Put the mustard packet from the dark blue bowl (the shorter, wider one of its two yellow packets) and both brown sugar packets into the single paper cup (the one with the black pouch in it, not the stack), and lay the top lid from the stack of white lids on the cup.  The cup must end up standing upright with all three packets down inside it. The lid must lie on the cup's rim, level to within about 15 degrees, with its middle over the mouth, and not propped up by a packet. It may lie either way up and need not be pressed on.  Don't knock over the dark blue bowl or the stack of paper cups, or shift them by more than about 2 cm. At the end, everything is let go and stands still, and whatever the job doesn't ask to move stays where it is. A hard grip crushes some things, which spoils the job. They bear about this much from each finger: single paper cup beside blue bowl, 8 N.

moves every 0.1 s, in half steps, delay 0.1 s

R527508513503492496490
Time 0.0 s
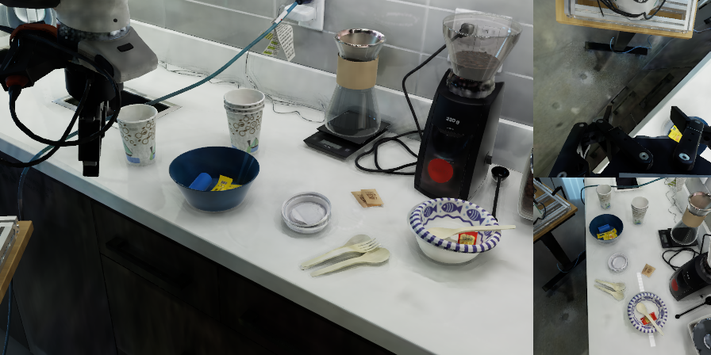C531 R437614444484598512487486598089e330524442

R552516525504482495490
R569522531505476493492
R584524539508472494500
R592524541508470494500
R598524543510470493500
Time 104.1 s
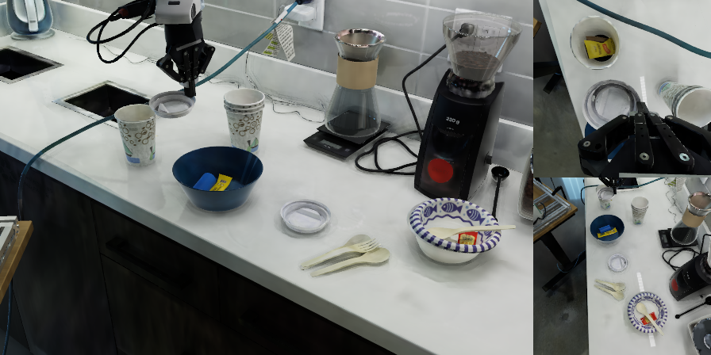C531 R460628538503600507573493568003e372523460

R457496496494504494498
R462496493494504494498
R468496492495504496498
R472496490495504496498
R475498491497504495498
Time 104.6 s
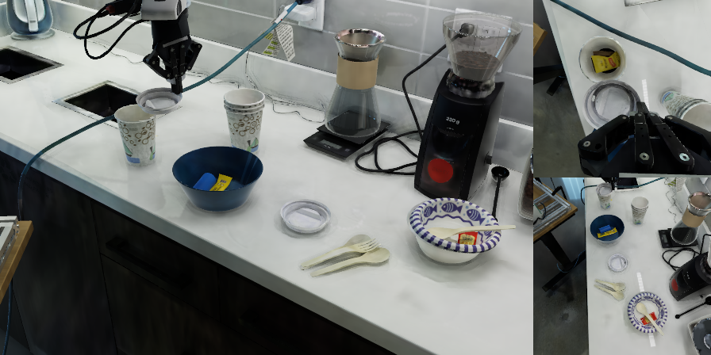C531 R454628541502600506573494568003e369523460

R475498491497506495498
R473498492497506495498
R476496490497504495498
R482496487497504495498
R487496484497504495498
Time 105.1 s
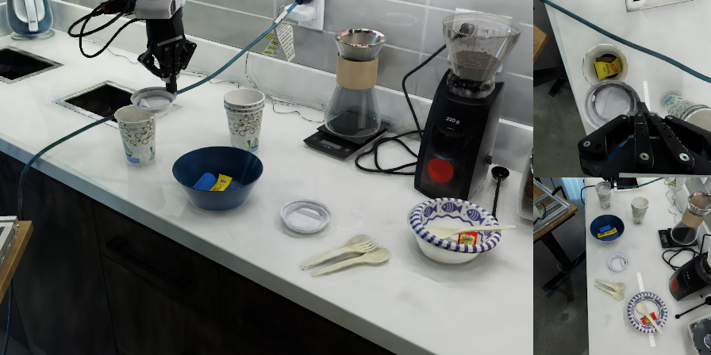C531 R451628543502600505573495568003e368523460

R489496483497504495498
R491496482497504495498
R491496482497504495498
R492496484497504495498
R496498488497502495498
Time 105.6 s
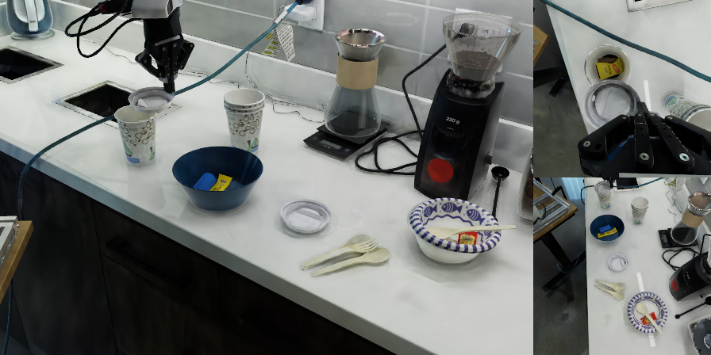C531 R450628542502600505574495568003e367523459

R499498494
R504500498
R505502502
R506504503
R506504503
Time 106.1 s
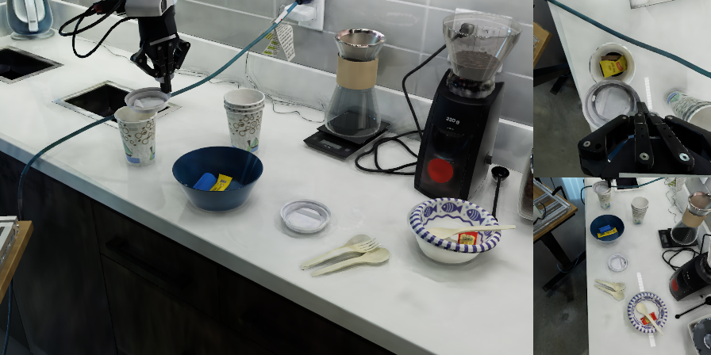C531 R449627540505600503574495567003e365522458

R506504506
R504502507
R503502505
R503504505
R502504504
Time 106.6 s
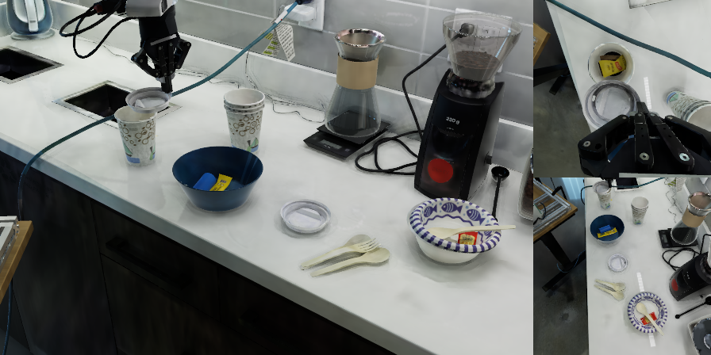C531 R449627540505600504574494567003e365522458

R502504504
hold
hold
hold
hold
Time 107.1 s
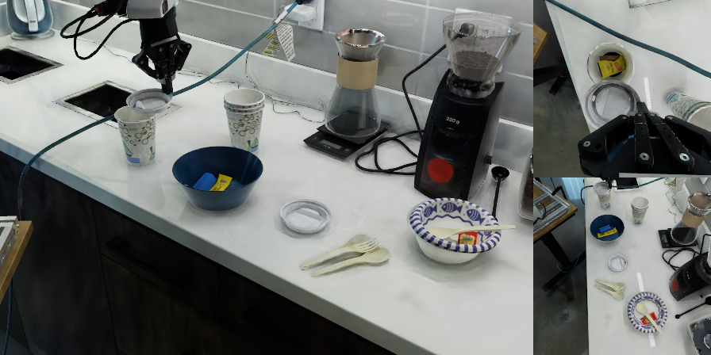C531 R449628540505600504574494567003e365522458

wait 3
R486502516
R470506532
R458510545
R455512547
R460512540
R475510525
R483514516
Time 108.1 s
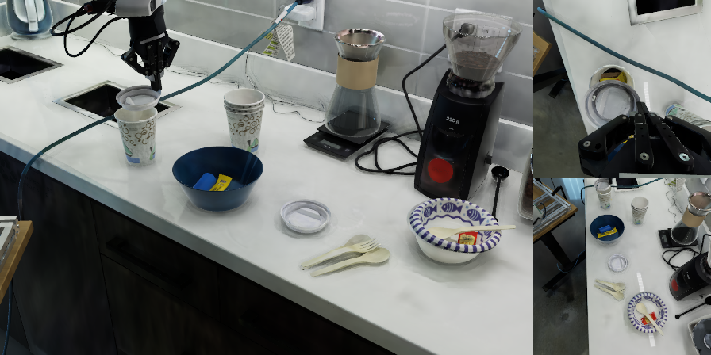C531 R442630548505600504573494568003e365522460

R489516513
R488520511
R490516507
R493518504
R496520500
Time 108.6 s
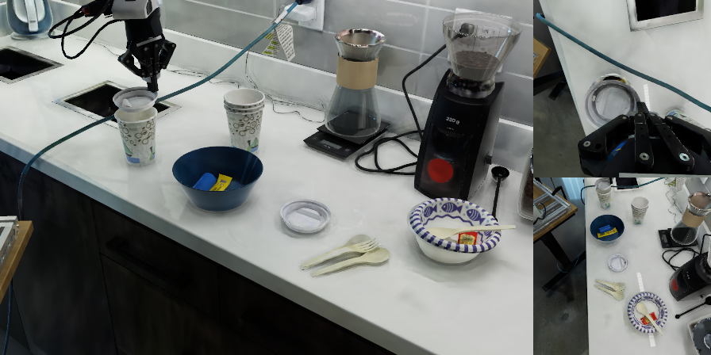C531 R440632551505600504573494568003e366523461

R495522498
R495524498
R494522497
R494516497
R493510495
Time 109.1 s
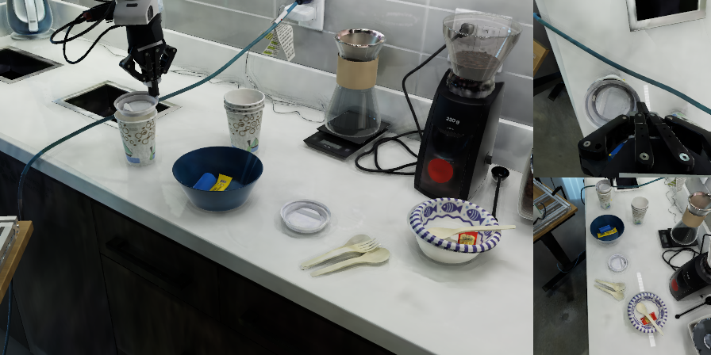C531 R440634551505600504573494568003e368523462

R493506495
R494504494
R494504494
R494504494
R494502494
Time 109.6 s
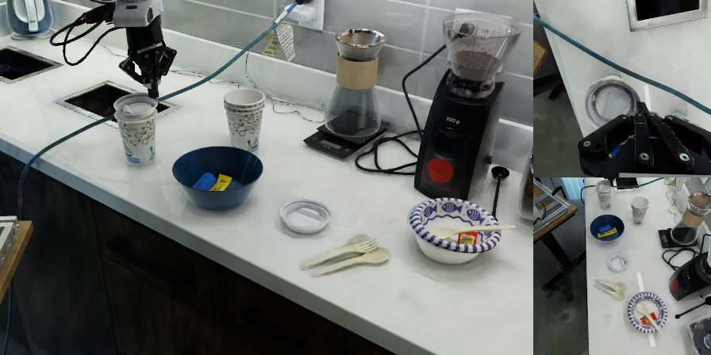C531 R440636551504600504574494567002e368523462

R497498495
R500496496
R500496496
R500496496
R500496496
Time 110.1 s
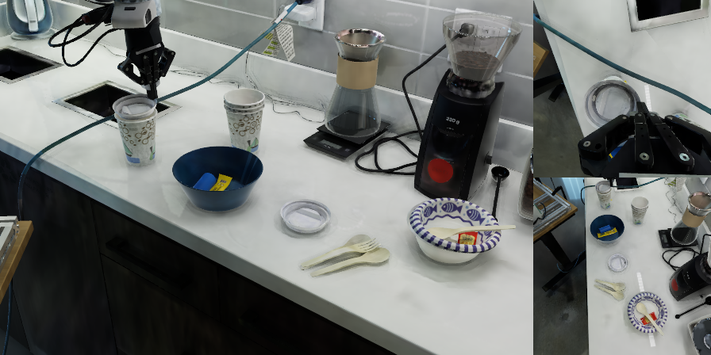C531 R439636551505600504574494567002e368523462

hold
hold
hold
hold
hold
R501502502501498502514
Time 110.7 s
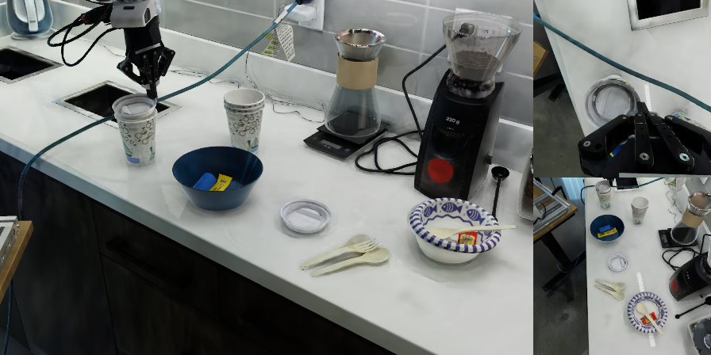C531 R439635551505600504574494567002e367523462

R501502502501498502514
R501502502501498502512
hold
hold
hold
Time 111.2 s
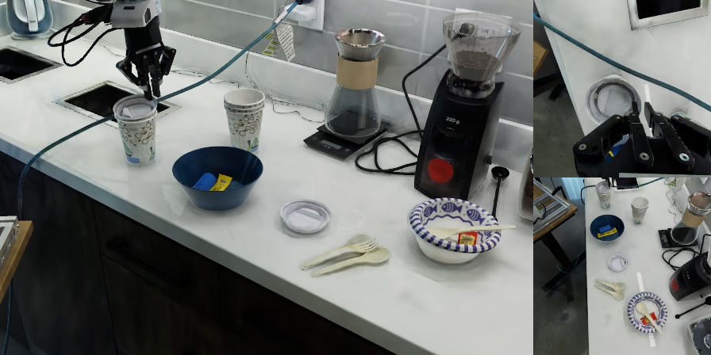C531 R439635550505600504574494567017e367523462

hold
hold
hold
hold
hold
hold
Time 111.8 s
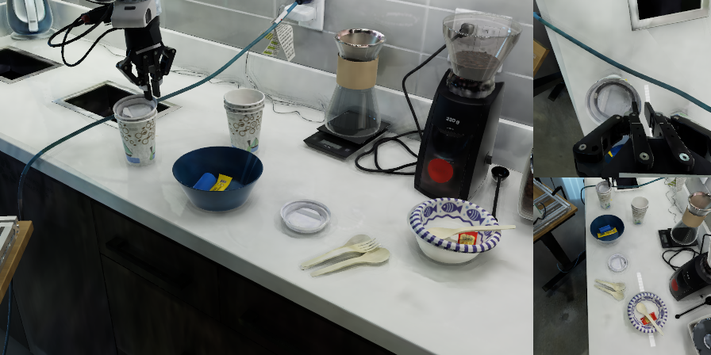C531 R439636550505600504574494567017e367523462

R499500503
R500480500
R500458500
R499428498
R497402495
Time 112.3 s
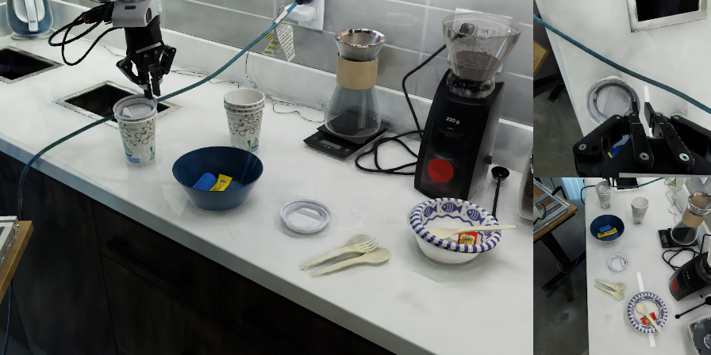C531 R439634551504600505574493567017e367523461

R494382492
R493374490
R492406489
R493444488
R493476488
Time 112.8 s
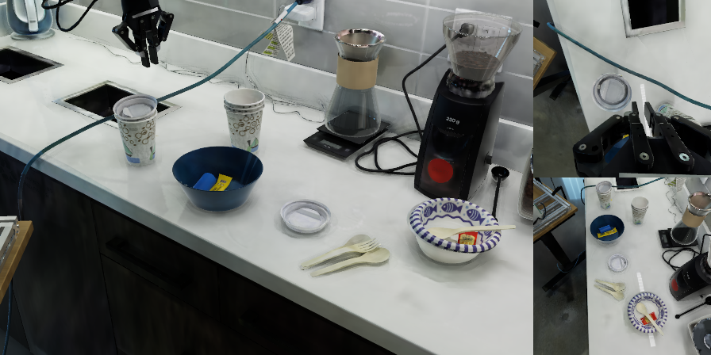C531 R439617552506600506573492567017e361522458

R496490488
R497492490
R497492490
R497492495
R498492496
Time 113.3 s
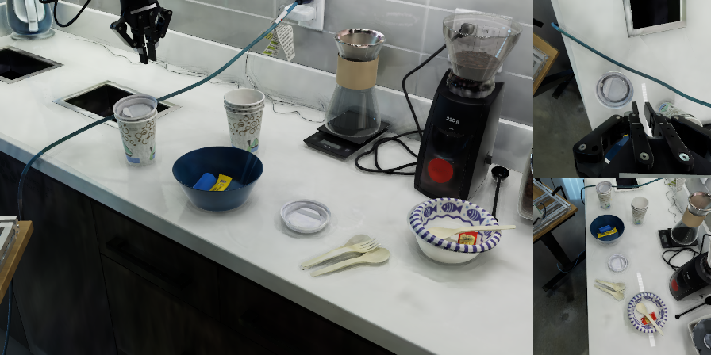C531 R439615551505600505574493567017e360521458

R499494498
hold
hold
hold
hold
